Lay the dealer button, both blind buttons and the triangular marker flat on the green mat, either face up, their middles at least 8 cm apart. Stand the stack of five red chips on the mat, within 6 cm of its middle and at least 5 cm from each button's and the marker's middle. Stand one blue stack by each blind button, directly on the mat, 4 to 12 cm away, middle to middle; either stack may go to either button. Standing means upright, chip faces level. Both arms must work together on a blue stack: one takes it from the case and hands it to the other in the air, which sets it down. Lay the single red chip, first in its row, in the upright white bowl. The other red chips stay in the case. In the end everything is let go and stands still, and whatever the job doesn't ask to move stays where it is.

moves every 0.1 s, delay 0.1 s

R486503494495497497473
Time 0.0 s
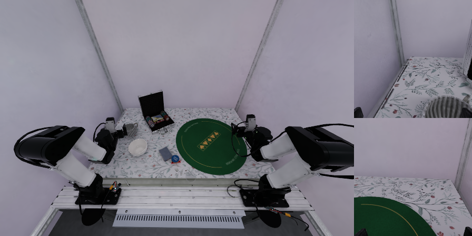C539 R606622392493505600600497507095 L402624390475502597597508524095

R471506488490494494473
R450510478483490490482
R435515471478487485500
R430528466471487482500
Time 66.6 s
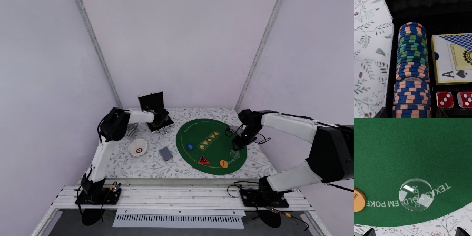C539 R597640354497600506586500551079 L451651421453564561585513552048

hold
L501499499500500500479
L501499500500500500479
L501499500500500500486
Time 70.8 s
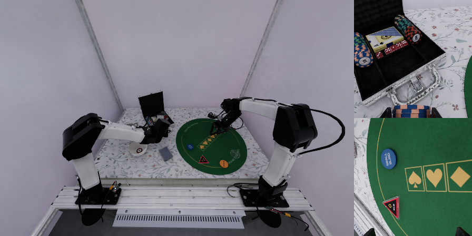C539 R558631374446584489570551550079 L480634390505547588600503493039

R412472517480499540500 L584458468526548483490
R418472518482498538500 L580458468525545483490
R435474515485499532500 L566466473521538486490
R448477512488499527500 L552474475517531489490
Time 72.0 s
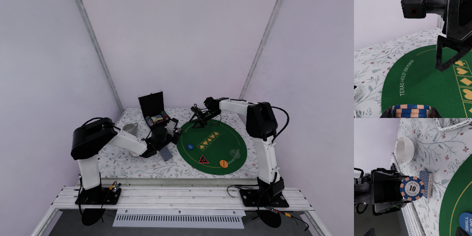C539 R524621384413542474533589533079 L509626378561518578579500439039

R498500499 L505492496502503497490
L502494499
L499497501
R501502500 L498500502
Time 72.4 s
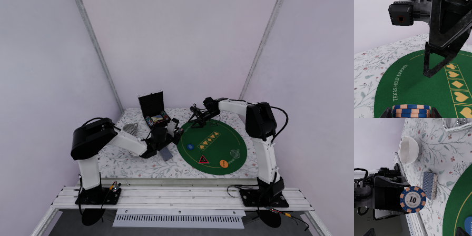C539 R523620383412540473530590533079 L511623377564514575576499435039

R501503499 L498501501
R502503499
R502503499
R502503499 L498500501
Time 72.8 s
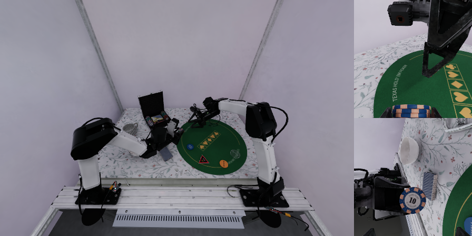C539 R523620383412539473530590533079 L511623376565514575576499435039

R501502499
hold
hold
hold
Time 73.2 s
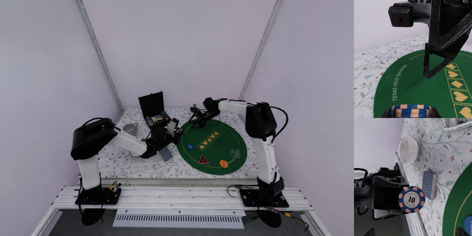C539 R523621383412540472530590532079 L511623376565514575576499435039

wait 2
R491503496
R481506491
R473509488
R466505487
R470497493505500501500
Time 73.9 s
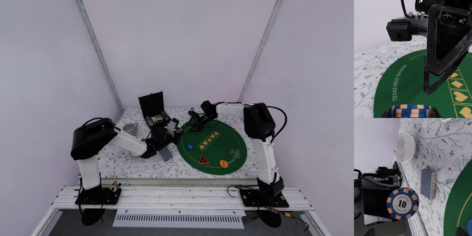C539 R518627379413540470532591528079 L511623376565514575576499435039

R476491499507501501500
R482488503507502502500
R484490502506502501500
R490490503505502501500
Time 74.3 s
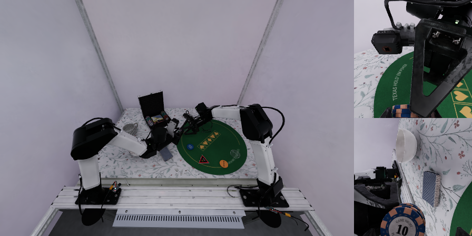C539 R511629377414540469532591528079 L511624376565515575576499435039

R492488502506502501500
R495487502506501501500
R497488503505501501500 L500498501
R498486503505501501500
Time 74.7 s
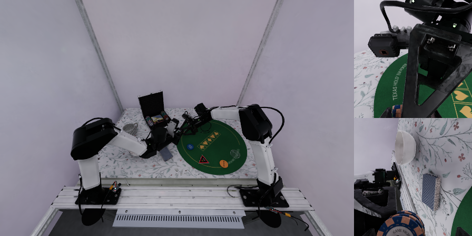C539 R510630376413540470532591528079 L511624376564515575576499435039

R498485503506501501500
R498486502505501501500
R498488502505500501500
R498494501
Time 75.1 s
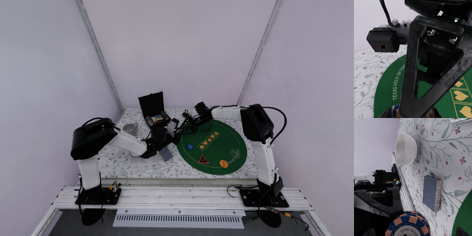C539 R509627377413541472532590531079 L511624376565515575576499435039

hold
R499503501
R500502501
R499502501
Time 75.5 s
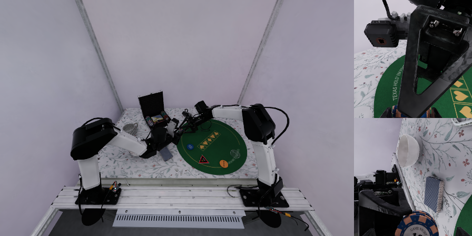C539 R509626377413541473532589532079 L511624376565515575576499435039

hold
R500502501
R500503500
R500505499
R501505499
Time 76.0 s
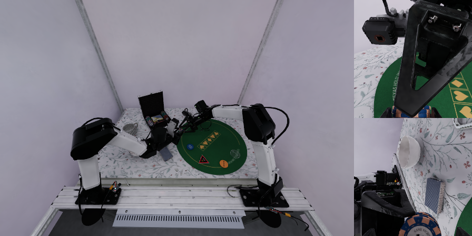C539 R509625377413541473531589533079 L511624376565515575576499435039

R501505499
R501505499498500500460
R501505499498500500460
R501505499498500500461
R500502497498499501486
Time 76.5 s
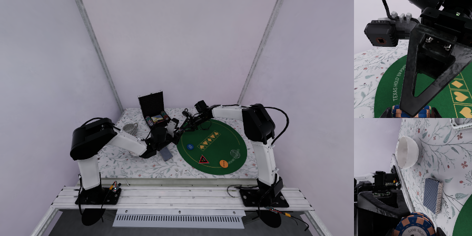C539 R509626378413541474532589533041 L511623376564514575576499435039

R500502498498499501487
R500501498499499501487
R500501498
R500500498
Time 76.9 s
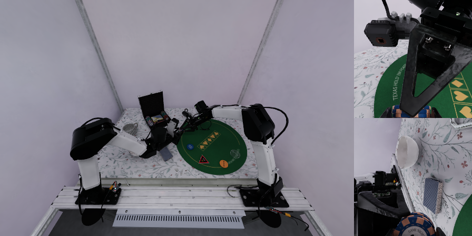C539 R509626378413541473532589533040 L511624376564515575576499435039

R500500498
hold
R500500498
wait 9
L501498500501500500520
L501498500501500500520
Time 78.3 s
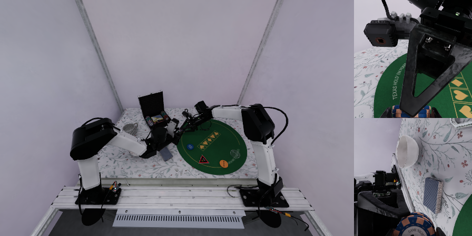C539 R509627378413541473531589532040 L511624376564515575576499435040

L500499501501500500517
R500500502 L499504500
R500500504 L498507499
R500500504 L498508499498500503500
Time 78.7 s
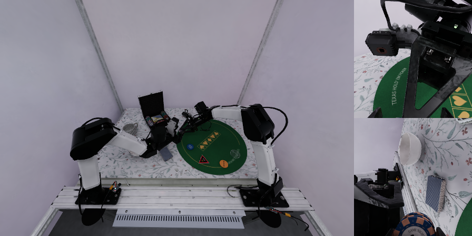C539 R509626376413539471529590532040 L512621377565512575576498435058

R500500504 L498508499498500503500
R500500504 L487506488498500502500
R500500504 L476504476498499502500
R510496511503502496490 L452505483494490504490
R520492518505502495490 L435499497491480503490
R532498513514501487490 L429499527486469503492
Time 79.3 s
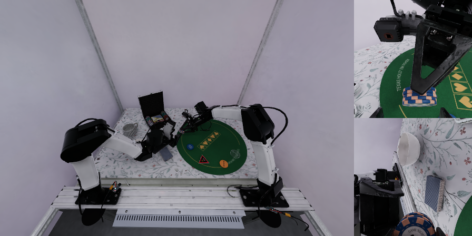C539 R509626377413540471531589532040 L504623372562516576578499437052

R542508505522501481490 L425511549481461505500
R548521493528501473490 L422528565477456508500
R549521483533500470490 L423532568475455509500
R548514483537499470490 L425533565474456509500
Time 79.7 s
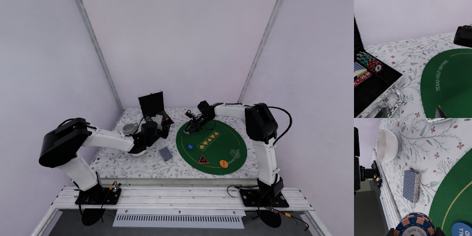C539 R519632377422559479546577544040 L485619387534526590594494466047

R546513488540499470490 L425539561473456510500
R542516491541498470490 L432547549472455510500
R541519496542499470490 L440554536471454510500
R539524501540499471490 L453557518472456510500
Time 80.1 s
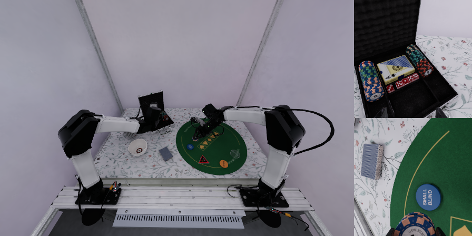C539 R533638368443582498562544565040 L468623410496545589600494508047

R538526506539500474490 L460557505474459511500
R526527514531501482490 L463548493478465511500
R515527518523502490490 L465538488482471511500
R505518523517503497490 L467524484488479510500
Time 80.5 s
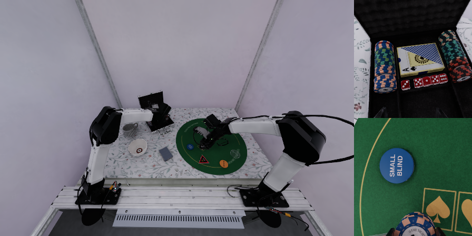C539 R544650363465592518565510575040 L464636418468562572592502539047

R499511522514502501490 L472513485492486509500
R498511518510502501490 L476507486495490508500
R498511514508502501490 L481504491497493507500
R499507512507502500490 L484503494499494506500
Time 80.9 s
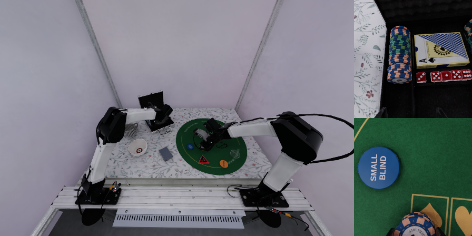C539 R544655366466591525566503575040 L460640416459566563587508548047

R499504510506501500490 L485503495499495506500
R500500508505501500490 L487504496499496506500
R500501507504501500490 L490504497499497505500
R501501506504501500490 L494504498499499503500
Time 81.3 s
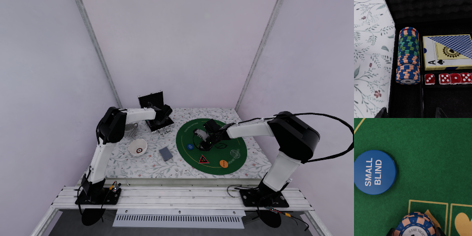C539 R544656367466590527566502575040 L457640415454564561585511552047

R501500506504501500490 L498501499
R501500506504501500490
R501500504503501500490
R501500503
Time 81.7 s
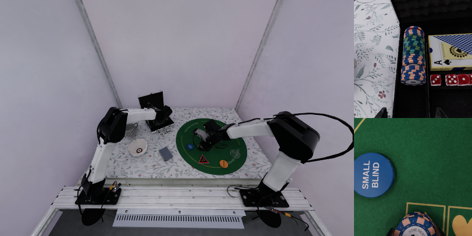C539 R544657368466589529566501575040 L456641415452564560584514553047

hold
hold
hold
hold
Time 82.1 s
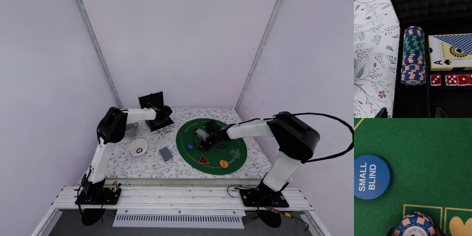C539 R544657369466589531567499574040 L456641415452564560584514553047

R500500499499500500520
R500500499499500500520
R500500499500500500518
hold
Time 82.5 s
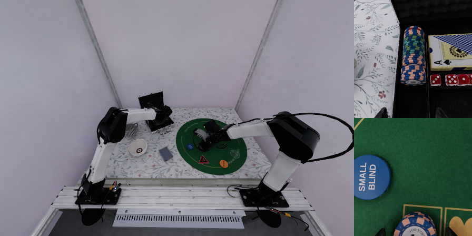C539 R544657369466589531567499574059 L456641415452564560584514553047

hold
hold
L501498500
R501485499 L495501508
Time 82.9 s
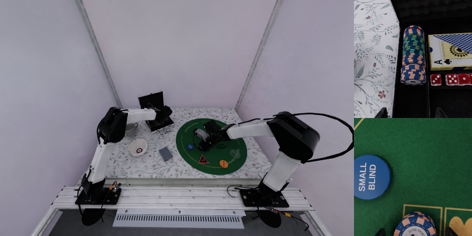C539 R544657369466589531567499574059 L456641415452564560584514552047

R501470499 L489504516
R509452499 L483507524
R515436502 L480512528
R518440502 L487517524
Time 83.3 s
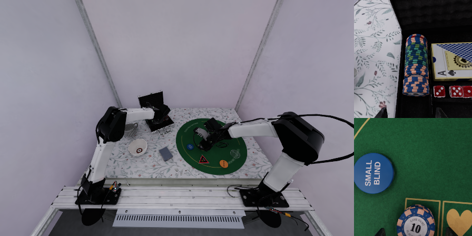C539 R545651368467589531566499575059 L452641419451563561583513554047

R521454499 L494523518498503499500
R517477495496500498500 L502529511497504499500
R510491492494499498500 L505533507497504500500
R505494494496499499500 L504535504496502500500
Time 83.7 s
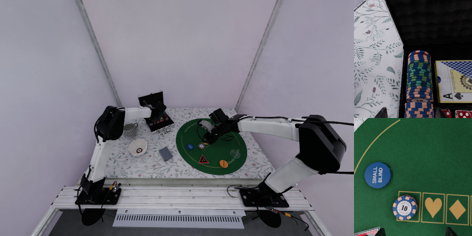C539 R549638369467588534567497574059 L448641424452562562584511553047

R502493498 L503535503496502500500
R501492500 L503530502497501500500
R500491501 L502525501497501500500
R500492501 L502521501
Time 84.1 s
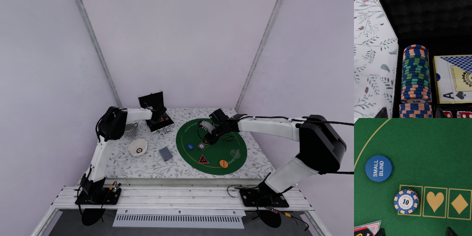C539 R550639368468589531567498575059 L448646425453562562584512552047

R500493501 L502520500497501500500
R500496500 L502520500496501500500
R501498499 L501520499496501500500
R500498500 L501518499496500500500
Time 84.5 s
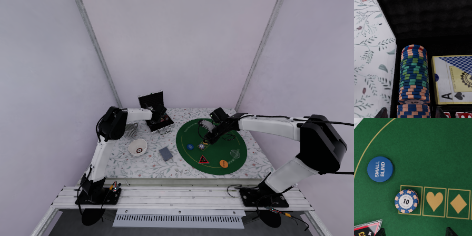C539 R550637368467589531567499575059 L449647425453563562585511552047

R500498501 L501512499
L501504500
L501497501
L501497501
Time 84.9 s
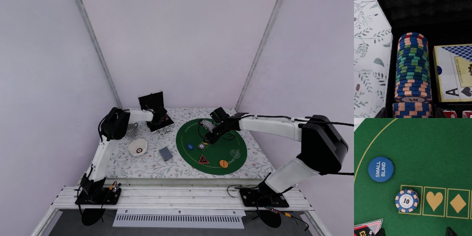C539 R550637368467589531567499575059 L449652425453564561585514551047

L501497501
L501497501
L501497501
L500497501
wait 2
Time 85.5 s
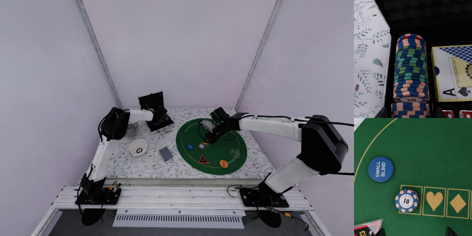C539 R550637368467589531567499575059 L449651425454565561585513551047

hold
L499500500501500500480
L499500500501500500480
L499500500501500500487
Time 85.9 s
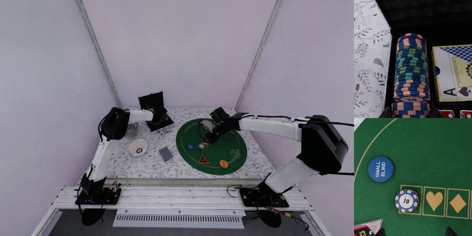C539 R550637368467589531567499575059 L449651425453565560585513551040

L500500500501500500490
L500500500501500500490
L500500500501500500490
L501488498
L502476496
L507465488
L511453480
L514449477
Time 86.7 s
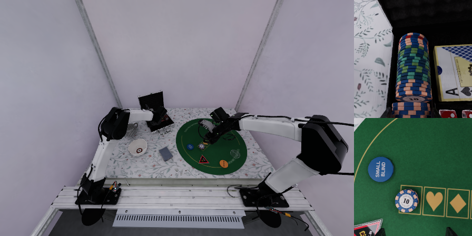C539 R550637368467589531567499575060 L449651424453565559584514552038

L514446477
L510453486504500500490
L504462493504499500490
L501469497504499501490
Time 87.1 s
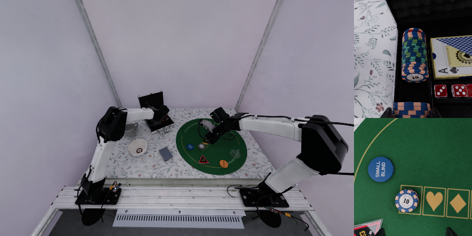C539 R550637368467589531567499575060 L453644418454567559585515550038

L500472499504499501490
L501472500505499500490
L501471501505499500490
L501473501505499500490
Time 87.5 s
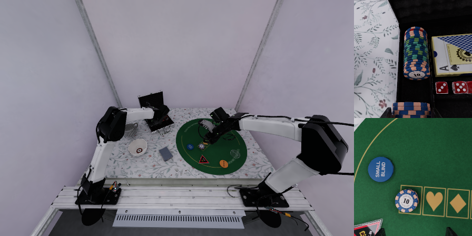C539 R550637368467589531567499575060 L453643418453567558585516551038

L500477501505500500490
L500486500503500500490
L501497499
L501507499
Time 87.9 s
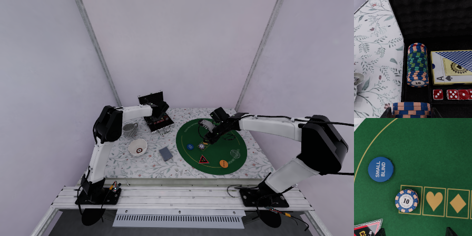C539 R550637368467589531567499575060 L452634419453564561584512552038

L501510499
L501510499
L500510499
L500510499
L500509499
L500510499
L500509499
L500509499
L500509499
L500507499
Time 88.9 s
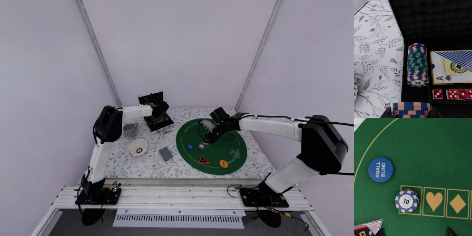C539 R550637368466589531567499575060 L452635418453564561584512552038

L500504500
hold
L502499501
L501499501
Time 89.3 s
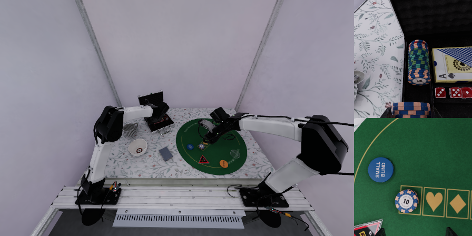C539 R550637368466589531567499575060 L452637418452564560584514552038

R493497503494500505516 L512494492504507498490
R487493507488500510516 L523490483507515497490
R476488512478500519511 L541480468512527495490
R469489509468499525500 L559456463520536491490
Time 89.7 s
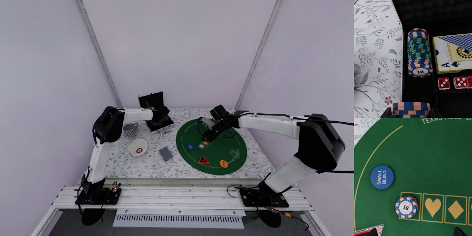C539 R547633372462587530567504574075 L453643413455564562587518546038

R464490503461498529500 L573439466526541485490
R461488497456497532500 L579435470529544482490
R459485493454497533500 L581445472528545483490
R459481492453497535500 L581455470527545484490
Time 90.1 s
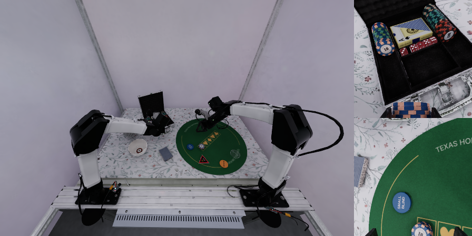C539 R538629382440580508561538569075 L471635396488556582599507510038

R462480491455497533500 L583459469526546485490
R466479490456498531500 L585457468527547484490
R473481488462498525500 L582453469526545483490
R479482488468498520500 L578452470525542482490
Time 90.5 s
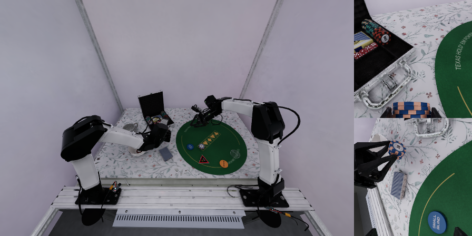C539 R527625386420558485543573553075 L490635385528542587595502469038

R488486486476499514500 L564459476521534484490
R494490487481499509500 L551469479517528487490
R497494487485499505500 L533475485513519491490
R499497488487499503500 L521475491510512492490
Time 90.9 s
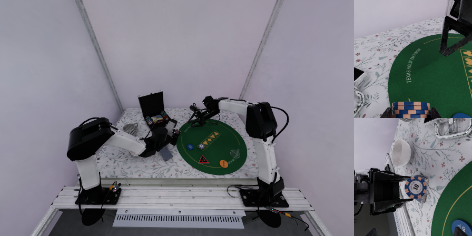C539 R523621385414545477533585542075 L506630378556526579582500442038

R499499490488500502500 L513475495507508492490
R500501490488500502500 L510478497505506493490
R500503491490500502500 L509481497504505494490
R500504492492500501500 L508482497504505494490
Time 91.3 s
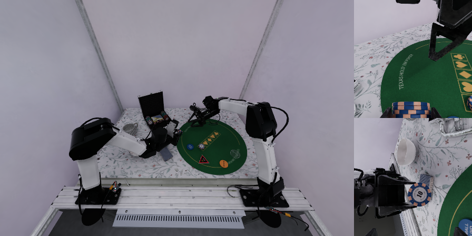C539 R522620384413542474531587537075 L508628377560522577579500438038

R500504494495500500500 L507483498504504495490
R501504496 L505486499503502496490
R501503498 L502490500502501497490
R500502499 L501493501
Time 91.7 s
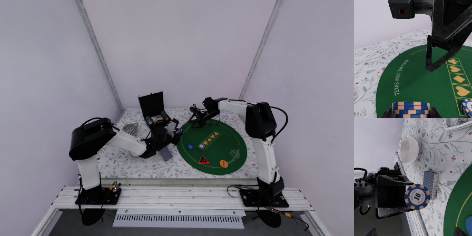C539 R522620383413540472531590532075 L510625376563518575577499436038

L500495501
L500497500
L500497500
L500497501
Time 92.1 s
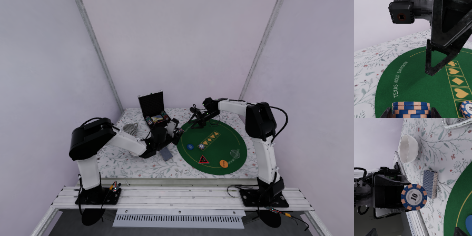C539 R522621382413540472531590531075 L510624376564517575576499435038

L499498501
L499498501
L500498501
L500498500
L500498500
L500498500
L500498501
L500498500
R490504497 L500498500
R480508493 L501498500
R472511489
R466508488
R468501492505500501500
